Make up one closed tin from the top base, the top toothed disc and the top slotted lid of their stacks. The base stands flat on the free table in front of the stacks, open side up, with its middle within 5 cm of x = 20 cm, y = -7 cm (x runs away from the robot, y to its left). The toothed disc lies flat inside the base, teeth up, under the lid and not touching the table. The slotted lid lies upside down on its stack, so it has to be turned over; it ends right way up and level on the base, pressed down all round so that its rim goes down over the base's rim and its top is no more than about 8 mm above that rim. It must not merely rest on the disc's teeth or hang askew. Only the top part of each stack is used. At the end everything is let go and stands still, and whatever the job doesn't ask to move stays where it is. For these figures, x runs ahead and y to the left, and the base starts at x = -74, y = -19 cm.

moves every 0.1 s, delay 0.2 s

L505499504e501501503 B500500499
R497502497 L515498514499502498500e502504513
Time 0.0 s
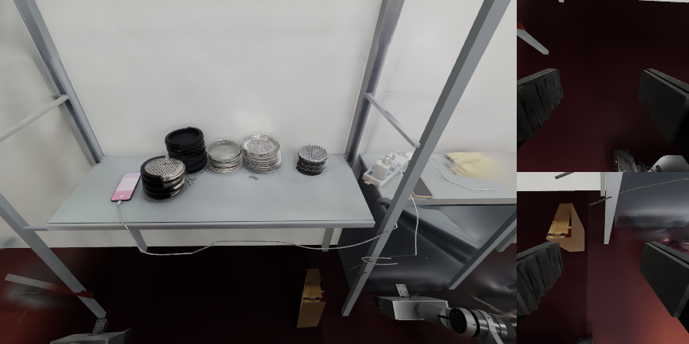C538 R604704343499585552600500501072e608630232 L390715320500587549600498504072e390628215 E500538

R496502497 L533493528499505496500e505507526
R497501499 L550486541500508495500e508509539
L564478550500511494500e511508550
L573468556499513493500e514505561
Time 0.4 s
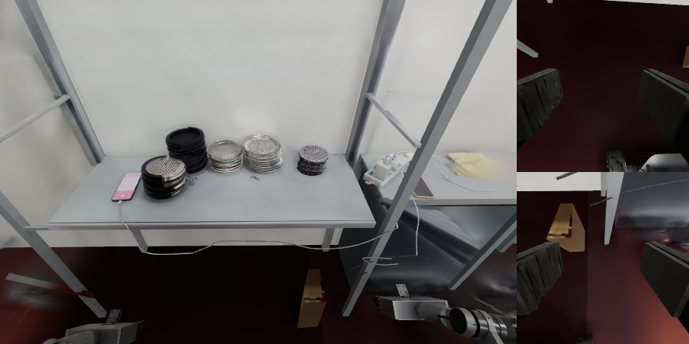C538 R604704343499585552600500501072e608630232 L401713328506587548600493499072e392630222 E500538

L579457559500515494500e517500569
L580446558501517496500e519493573
L577436553501519498500e521485576
L571427548501520500500e523477576
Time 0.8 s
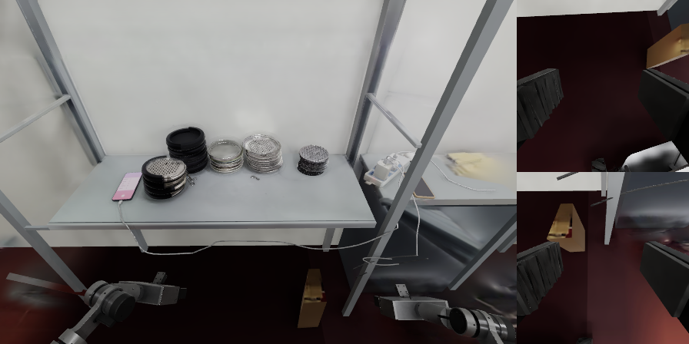C538 R604704343499585552600500501072e608630232 L434698350525587543596484478072e398631247 E500538

L562422542502520502500e523468573
L551419535503519503500e521462568
L539419528503517505500e519457561
L528422522503515507500e517453554
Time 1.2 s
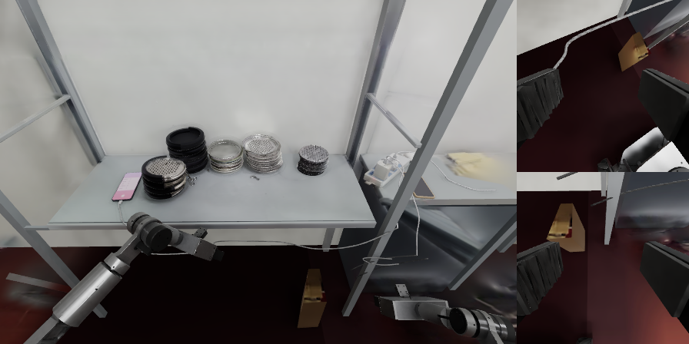C538 R604704343500585552600500501072e608630232 L464668367536587534585484450072e407621278 E500538

L519428517503513507500e514454545
L511436513503511507500e511457536
L505447510503508506500e509463527
L502461507502505504500e506472518
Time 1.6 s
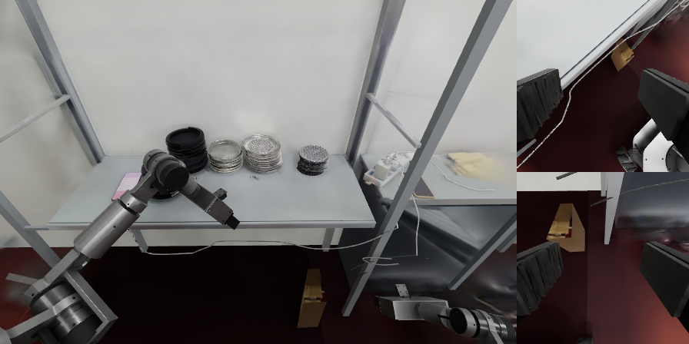C538 R604704343499585552600500501072e608630232 L476638373535589529572494431072e414603298 E500538

L499478504501502503500e502483510
L497491503e500493504
L497498502
L497500502
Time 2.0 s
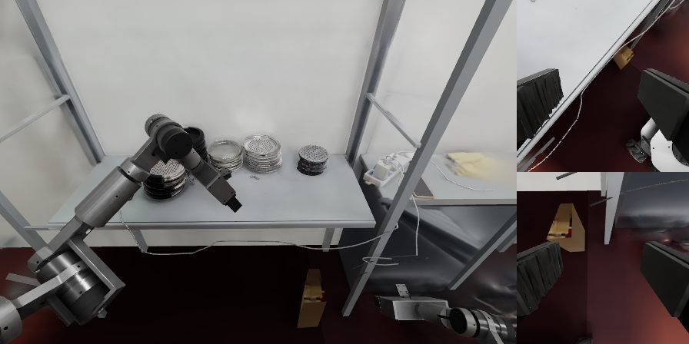C538 R604704343499585552600500501072e608630232 L478624375532590529566500425072e416593305 E500538

L496501502
L496500502
L498500501
hold
hold
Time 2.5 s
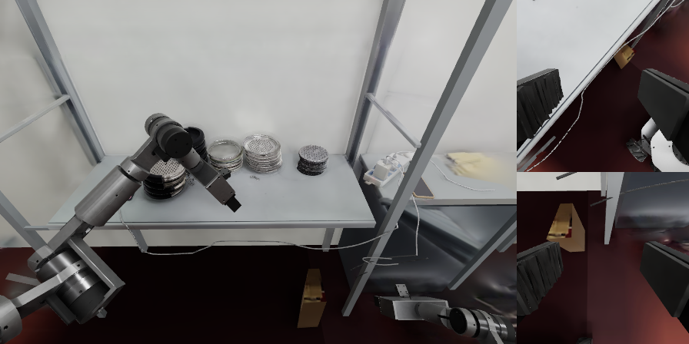C538 R604704343499585552600500501072e608630232 L478624375532590529566500425072e416592306 E500538

R495487506503495495500
R490473513507489491500
R486468516508487489500
R486470515507488489500
R487469516507488489500
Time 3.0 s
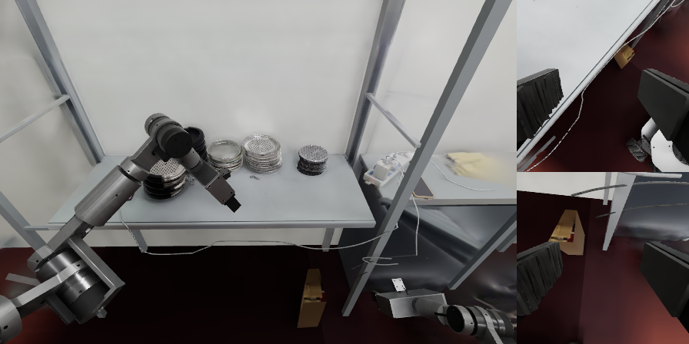C538 R601697346501582557599491511072e608630232 L478624375532590529566500425072e416592306 E500538

R488468517507487489500
R487468517508487489500
R487468516508488490500
R487469515507488490500
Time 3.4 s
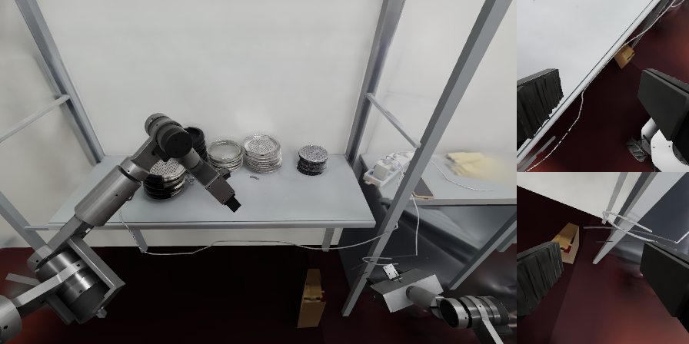C538 R595684353503575566592473527072e610631233 L478624375532590529566500425072e416592306 E500538

R487468517508487489500
R487468516508487489500
R487469516507488489500
R487470516507488489500
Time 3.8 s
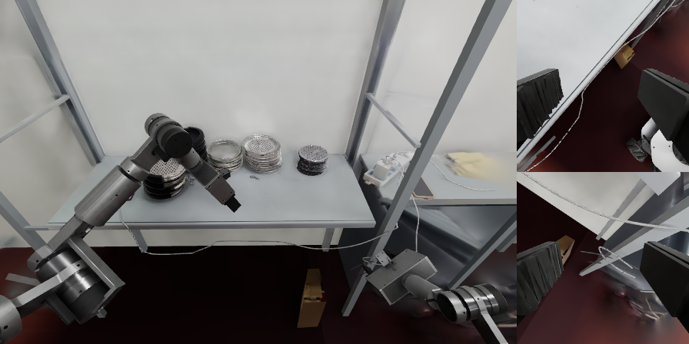C538 R589669360500565576578453541072e614630237 L478624375532590529566500425072e416592306 E500538

R487470517508487489500
R487472516508487489500
R488474516508488489500
R487475516508488489500
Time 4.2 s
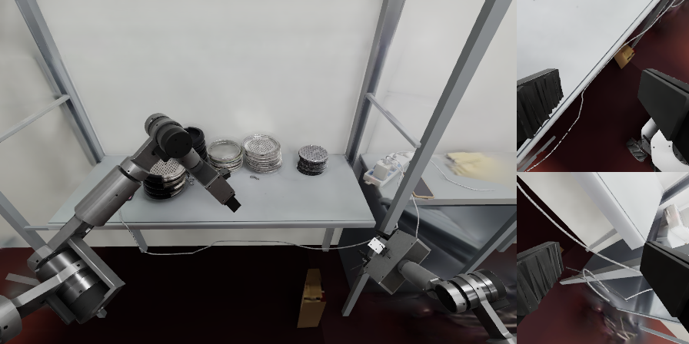C538 R584658366496558581563438547072e619630242 L478624375532590529566500425072e416592306 E500538

R487476516507488489500
R487478516507487490500
R487479516508487490500
R488481516508488489500
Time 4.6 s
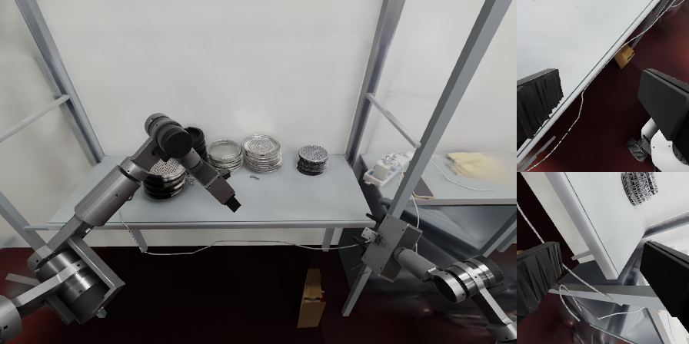C538 R578648372489550586542424549072e624628250 L478624375532590529566500425072e416592306 E500538

R488481516508488489500
R488482516507488489500
R488483516507488489500
R487483516508488489500
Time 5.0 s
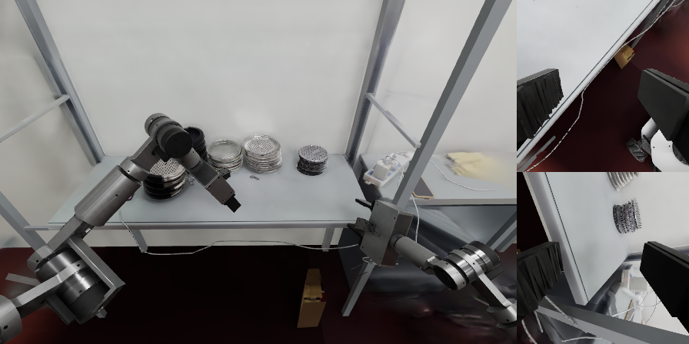C538 R571639380479541589517412545072e632623259 L478624375532590529566500425072e416592306 E500538

R488484516508488489500
R488485516507487489500
R488485516507488489500
R494490510505493494500
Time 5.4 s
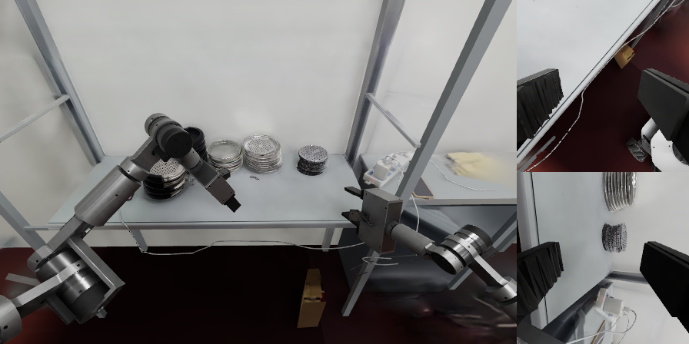C538 R566633385469536588497407537072e638619267 L477624375532590529566500425072e416592306 E500538

R498497503
hold
hold
hold
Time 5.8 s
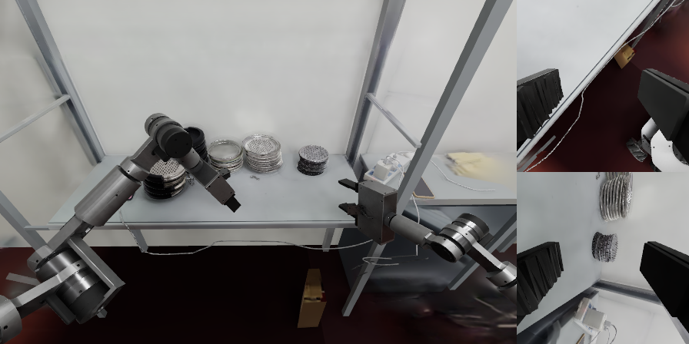C538 R563629388464533587488406531072e641614273 L477624375532590529567500425072e416592306 E500538

B503503498
B507507496
B510510495
B513512494
B514513493
B514513493
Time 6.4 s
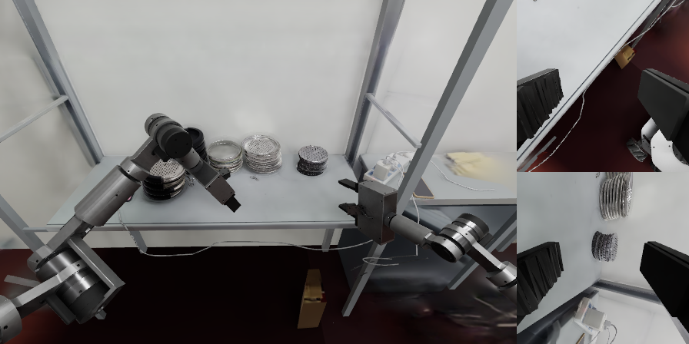C538 R563629389464533587488406531072e641614273 L477624376532590529566500425072e416592306 E500538

B514513493
B514513493
B514513493
B514513493
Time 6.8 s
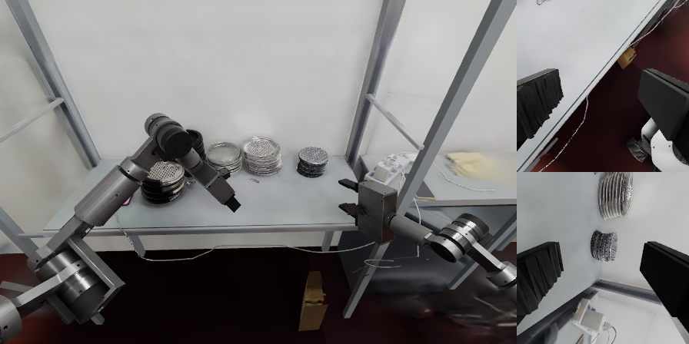C539 R565630387465533588488406531072e641615270 L479625375532590528565500424072e417593306 E500538

B514513493
B514512493
B514512493
B514512493
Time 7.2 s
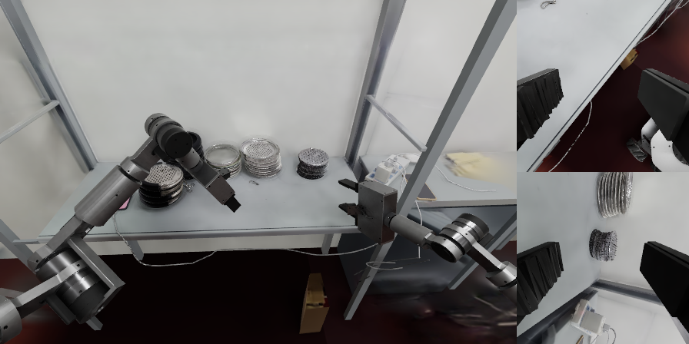C538 R565628389465533588488406531072e641613272 L479623377532590528565500424072e417591308 E500538

B514513493
B514513493
B514513493
B514513493
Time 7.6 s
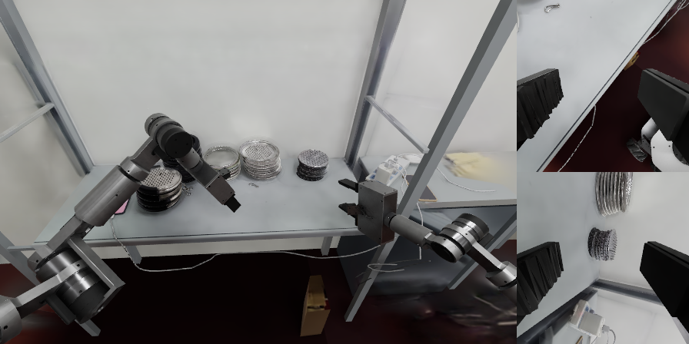C538 R567631390465533588488406531072e643616273 L481626378532590528566500425072e419594309 E500538

B514513493
B514513493
B514513493
B514513493
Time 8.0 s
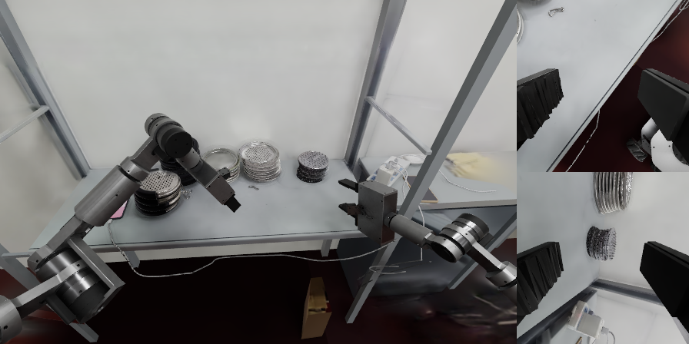C538 R562626389466533588488406531072e638611272 L477621378532590528565500424072e414589309 E500538

B514513493
B514513493
B514513493
B514513493
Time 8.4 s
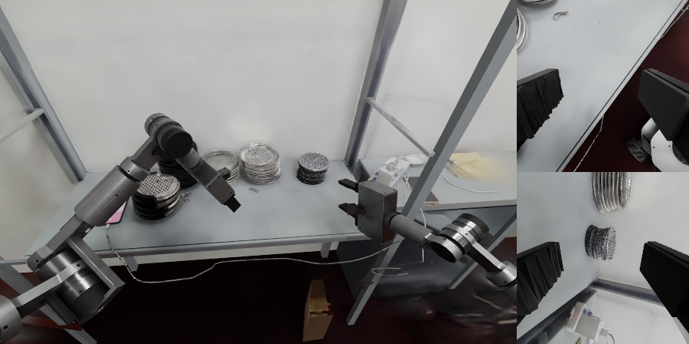C538 R564633390466533588488406531072e641618273 L479627379532590528565500424072e416596310 E500538

B514513493
B514513493
B514513492
B514512493
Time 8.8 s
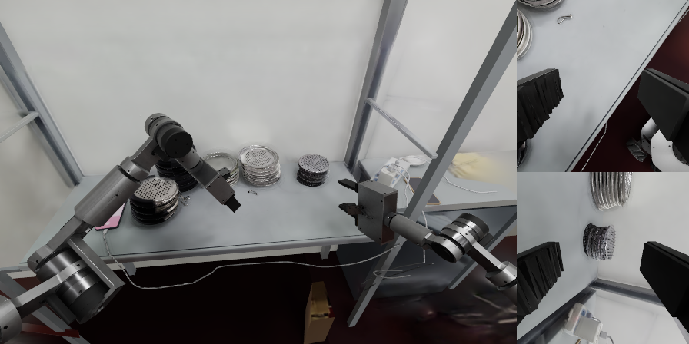C538 R563628386466533588488406531072e639613269 L477623375532590528565500424072e414591306 E500538

B514512493
B514512493
B514513493
B514513493
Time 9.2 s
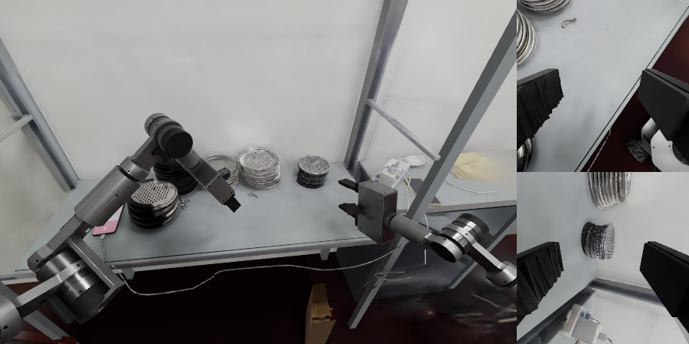C538 R560632388465533588488406531072e637617271 L475627376532590528565500424072e412595307 E500538

B514513493
B514513493
B514513493
B513513493
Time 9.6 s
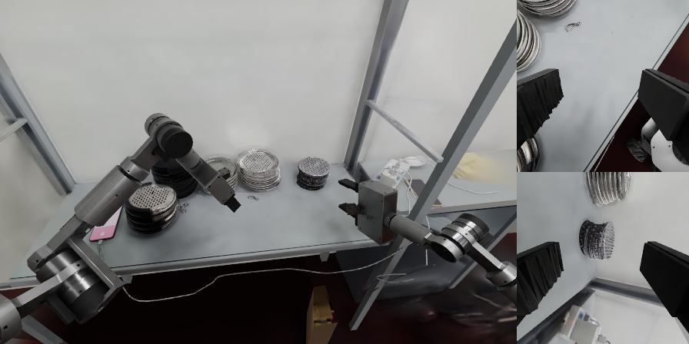C538 R563629389465533588488406531072e640614272 L477624376532590528566500425072e415592307 E500538

B513513493
B514513493
B514513493
B514513493
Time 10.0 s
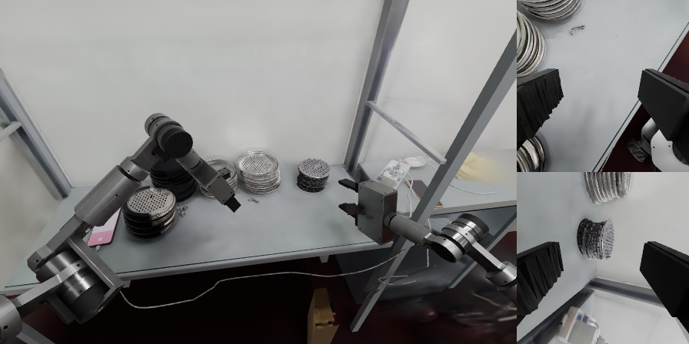C537 R564628390465533588488406531072e641613273 L479622378532590528565500424072e416591309 E500538

B514513492
B514513493
B514513493
B514513493
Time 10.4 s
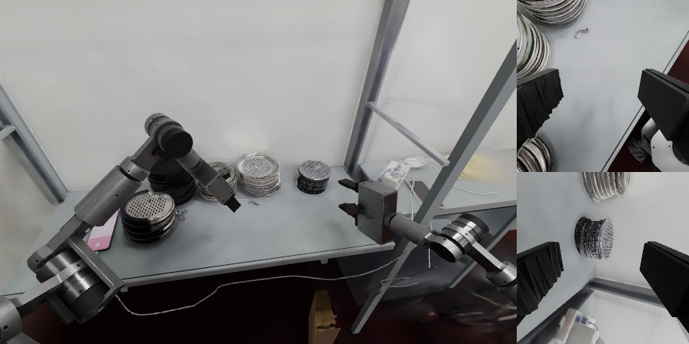C538 R564630388465533588488406531072e640615271 L478625375532590528566500425072e416593306 E500538

B514513493
B514513493
B514513493
B514513493
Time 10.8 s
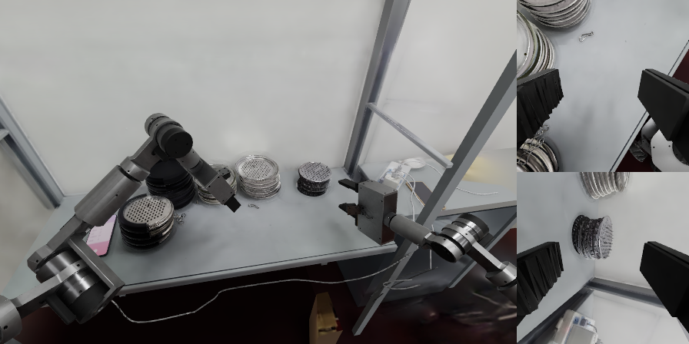C538 R565631388466533588488406531072e642616271 L480625377532590528565500424072e417594308 E500538

B514513493
B514513493
B514513493
B514513492
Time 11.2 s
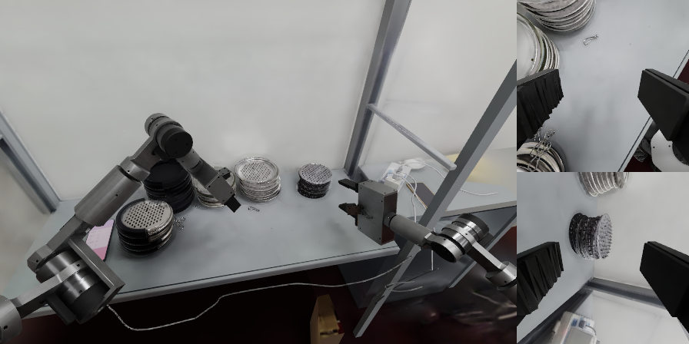C537 R562628394464533587488406531072e640613278 L477623381532590529566500425072e415591312 E500538

B513513493
B513513493
B513513493
B514513493
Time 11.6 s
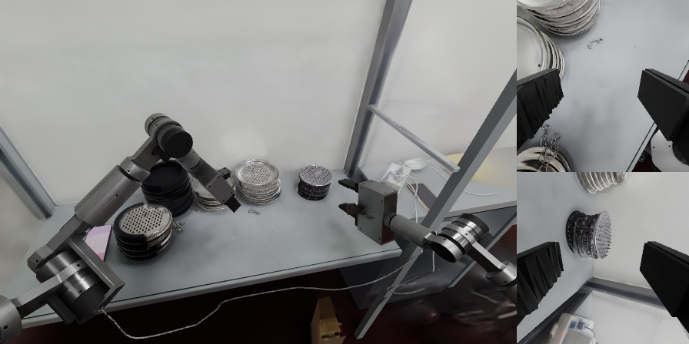C538 R560629385465533588488406531072e637614268 L474624373532590528566500425072e412592304 E500538

B514513493
B514513493
B514513493
B514513493
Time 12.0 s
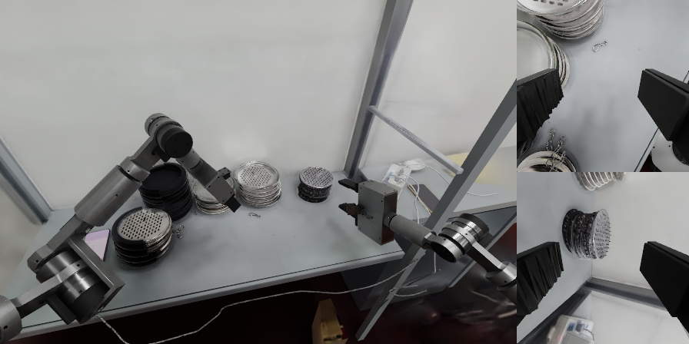C538 R564628389466533588488406531072e639613272 L478623377532590528565500424072e415591309 E500538

B514513493
B514513493
B514513493
B514513493
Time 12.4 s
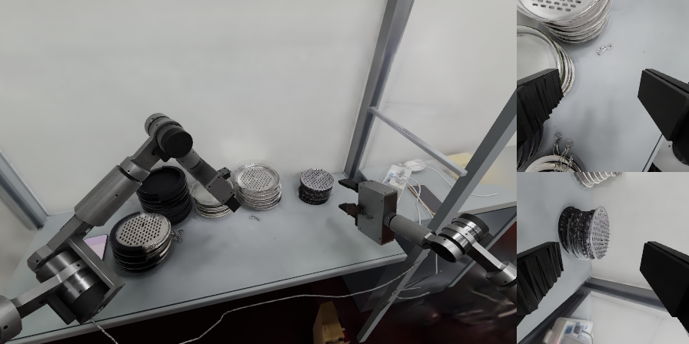C538 R560625384467533588488406531072e635610267 L474620374532590528564500423072e411589306 E500538

B514513493
B514513493
B514513493
B514513493
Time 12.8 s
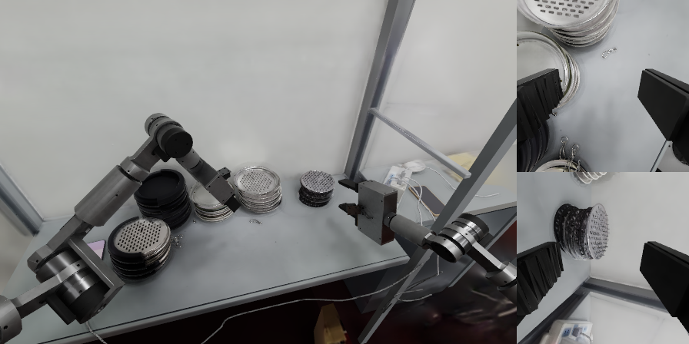C539 R563632387466533588488406531072e639617270 L477626375532590528565500424072e414595307 E500538

B513513493
B513513493
B513513492
B514513493
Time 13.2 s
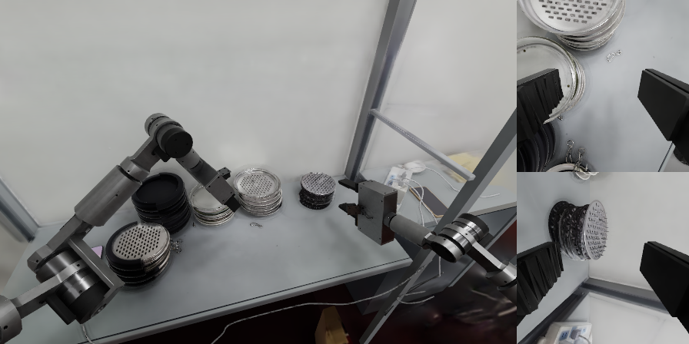C538 R564628389466533588488406531072e640614272 L478623378532590528565500424072e415592309 E500538

B514513493
B514513493
B514513493
B514513493
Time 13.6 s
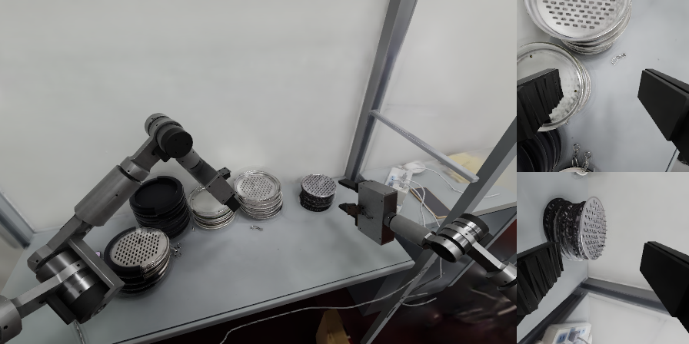C538 R564627390466533588488406531072e639612273 L478621379532590528565500424072e415590310 E500538

B510509495
B507506496
hold
hold
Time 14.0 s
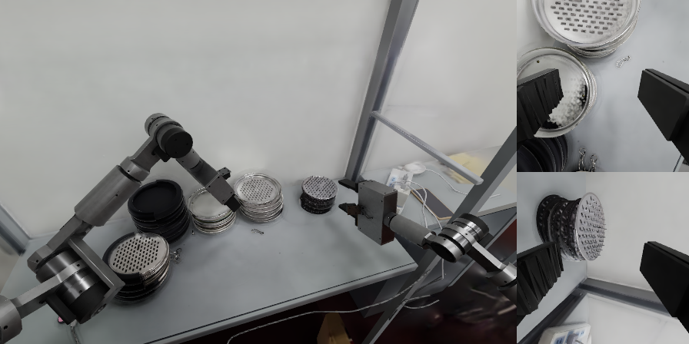C538 R564630390465533588488406531072e641615273 L478624378532590528566500424072e416593309 E500538

hold
hold
hold
R499503500501501501476 L498505501500500499460
R498506501503501501476 L496511502500500499460
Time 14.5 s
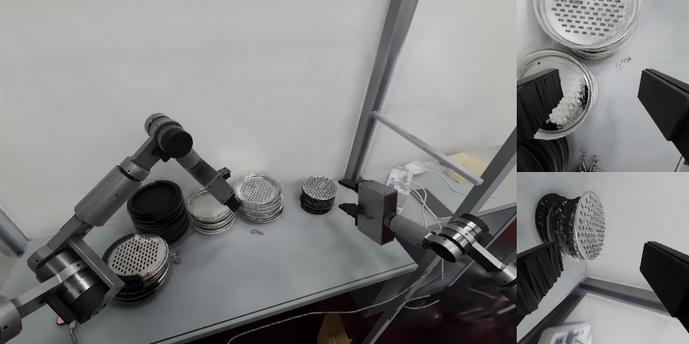C538 R564628389465533588488406531072e640614272 L478623377532590528565500424072e415592308 E500538

R497508500503500501492 L495513502500500500483
R498507500502500501500 L496511502500501500495
R498506500502500501500 L497510502
R498506500503500501500 L497510501
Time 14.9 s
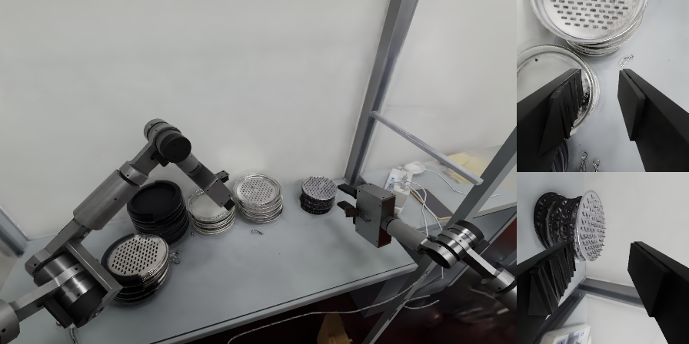C538 R563631389466529589489404527049e638616270 L476627378532590528565500424032e414593307 E500538

R498506500 L497508501
R499504500501500501500 L497506501
R498503500502500501475 L498505501500500500486
R498506500503500501475 L499506500500500500486
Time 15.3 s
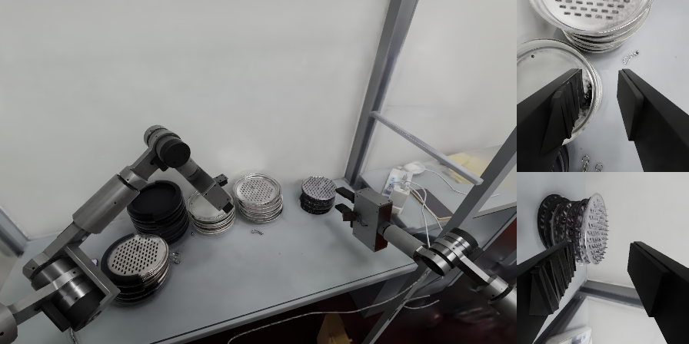C538 R562633389465526590490403524048e636618268 L475630378533590528565500424031e413595307 E500538

R498506500502500501493 L499506500
R499506500502500501500 L499505500
R498504501 L499504500
R499505500501501501500 L499504500
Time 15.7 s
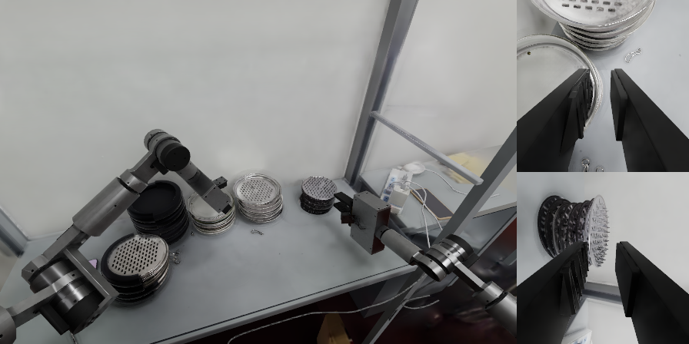C538 R561635389465522591491402520025e634619266 L475632378533590528565500424018e412596306 E500538

R499503500502501501500 L499504501
R498504500 L499504501
R499504500501500501500 L499503500
R499503500 L499503500
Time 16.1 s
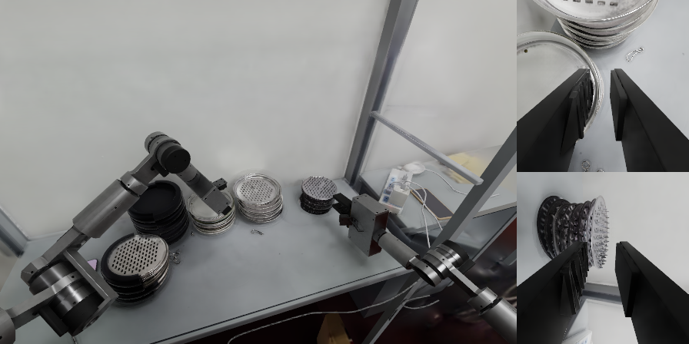C538 R561636389465519592493402518025e632621264 L474634379533590528565500424018e412597306 E500538

R500503500501500500500 L499502500
R499501500 L500501500
L500502500
L500502500
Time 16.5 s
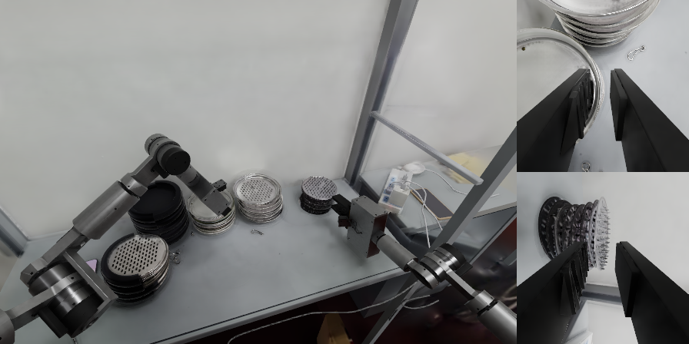C538 R560637390465518592493402516025e631622263 L474635379533590528565500424018e412597305 E500538

L500503500
L500503500
L500502500
L500502500
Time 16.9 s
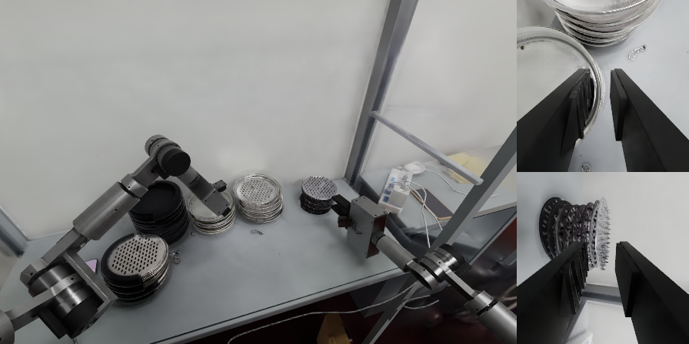C538 R560638389465518592493402516025e630622263 L474636379533590528565500424018e412597305 E500538

L500503500
L499503500
L499502500
hold
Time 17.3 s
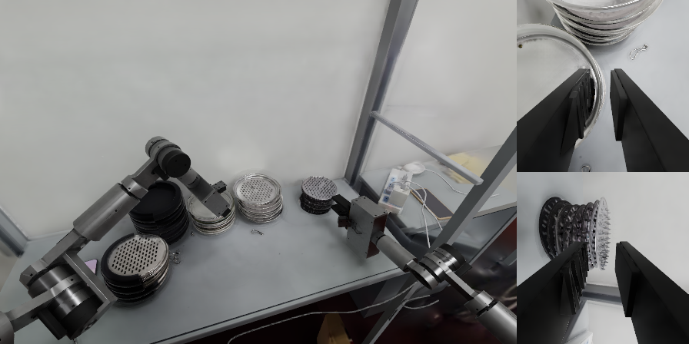C538 R560638389465518592493402516025e630622263 L474637379533590528565500424018e411598305 E500538

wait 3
L500502500
L501504500
L501506500
L501506500
